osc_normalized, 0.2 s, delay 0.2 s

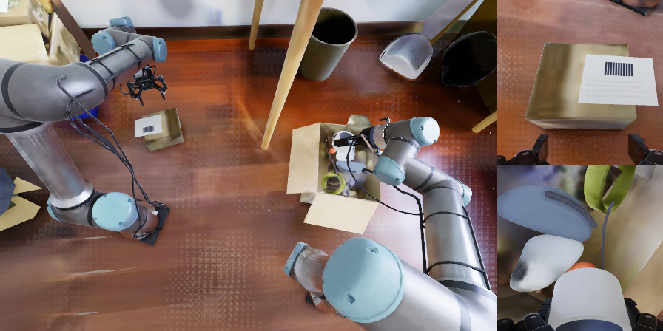R 514 -276 201, 27 36 -90, -56 81 16, 76. L 475 531 108, -38 -30 -87, -63 78 0, 88. Camera -18 -20 976, 37 7 -92, 32 -95 6

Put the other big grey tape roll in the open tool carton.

[0.000, -0.001, -0.076, 0.000, 0.000, 0.000, 0.16, 0.000, 0.000, 0.000, 0.000, 0.000, 0.000, -1.00]
